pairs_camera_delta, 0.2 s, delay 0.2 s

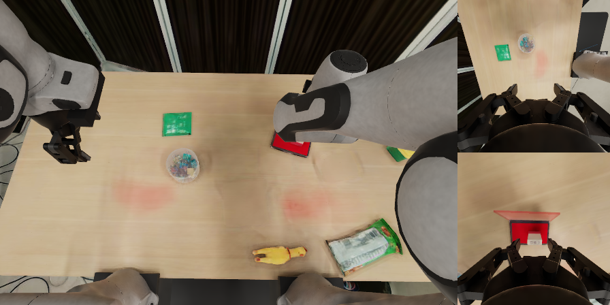R 224 -55 792, -1 37 93, 95 28 -10, 64. L -281 -32 519, -2 38 92, -2 92 -38, 85. Camera 793, 1 -37 -93

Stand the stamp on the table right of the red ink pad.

R: position x=-1 y=+4 z=+14 rotation rx=+0.3 ry=-0.1 rz=+0.0 grip=-1
